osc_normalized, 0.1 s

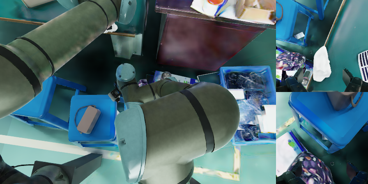R 429 99 577, -10 8 -99, 65 76 -1, 87. L 699 199 852, 0 0 -100, 93 38 0, 79. Camera 230 1 1530, 24 3 -97, 14 -99 1

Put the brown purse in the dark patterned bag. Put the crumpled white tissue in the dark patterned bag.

[-0.184, 0.231, 0.002, -0.020, -0.033, 0.133, -1.00, 0.000, 0.000, 0.000, 0.000, 0.000, 0.000, -0.78]
